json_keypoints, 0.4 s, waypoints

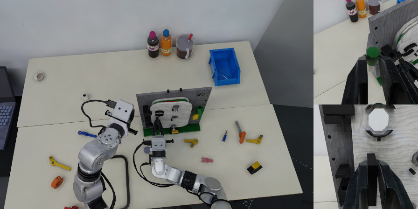R 414 11 176, 99 -3 14, -3 -100 0, 10. L 412 98 311, 79 -33 -51, -45 -88 -13, 13. Camera 79 22 1017, 44 -2 -90, -8 -100 -2
{"right": {"points": [294.9, 14.7, 159.8, 414.2, 25.5, 176.1, 413.2, -4.4, 176.0]}, "left": {"points": [317.1, 138.0, 372.7, 404.5, 83.7, 308.8, 419.6, 112.9, 313.2]}}

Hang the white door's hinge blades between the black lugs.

{"right": {"points": [294.9, 14.6, 159.8, 414.1, 20.5, 176.1, 413.4, 0.6, 176.0]}, "left": {"points": [326.1, 119.7, 374.7, 414.5, 64.4, 314.4, 423.9, 82.0, 315.4]}}
